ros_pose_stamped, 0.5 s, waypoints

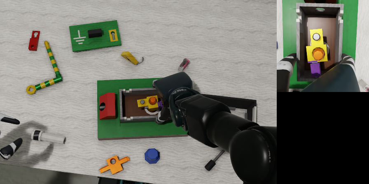R 505 -10 67, -4 26 -96, 98 20 1, 82, tips -3 37 201, 3 132 199, -12 80 139, -35 88 135, -57 99 133. L 344 282 223, 33 -90 -30, 85 42 -33, 40, tips -16 76 182, -7 168 173, 5 111 123, 28 117 119, 51 127 115. Camera 196 -3 1006, 33 5 -94, 14 -99 0
right_pose: {position: {x: 0.5054, y: -0.0103, z: 0.0666}, orientation: {x: -0.626, y: -0.769, z: -0.087, w: 0.100}}
right_gripper: {position: 0.0825}
right_thumb: {thumb_x: -0.0031, thumb_y: 0.0370, thumb_z: 0.2008}
right_index: {index_x: 0.0030, index_y: 0.1318, index_z: 0.1994}
right_middle: {middle_x: -0.0121, middle_y: 0.0801, middle_z: 0.1385}
right_ring: {ring_x: -0.0349, ring_y: 0.0884, ring_z: 0.1346}
right_little: {little_x: -0.0573, little_y: 0.0993, little_z: 0.1334}
left_pose: {position: {x: 0.3441, y: 0.2820, z: 0.2228}, orientation: {x: 0.339, y: 0.731, z: -0.418, w: 0.421}}
left_gripper: {position: 0.0401}
left_thumb: {thumb_x: -0.0161, thumb_y: 0.0756, thumb_z: 0.1816}
left_index: {index_x: -0.0072, index_y: 0.1685, index_z: 0.1731}
left_middle: {middle_x: 0.0049, middle_y: 0.1111, middle_z: 0.1233}
left_ring: {ring_x: 0.0280, ring_y: 0.1173, ring_z: 0.1188}
left_little: {little_x: 0.0513, little_y: 0.1272, little_z: 0.1151}

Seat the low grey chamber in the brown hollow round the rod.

right_pose: {position: {x: 0.5053, y: -0.0103, z: 0.0665}, orientation: {x: -0.627, y: -0.768, z: -0.082, w: 0.099}}
right_gripper: {position: 0.0859}
left_pose: {position: {x: 0.3441, y: 0.2820, z: 0.2228}, orientation: {x: 0.338, y: 0.730, z: -0.417, w: 0.422}}
left_gripper: {position: 0.0454}
left_thumb: {thumb_x: -0.0160, thumb_y: 0.0764, thumb_z: 0.1820}
left_index: {index_x: -0.0071, index_y: 0.1671, index_z: 0.1731}
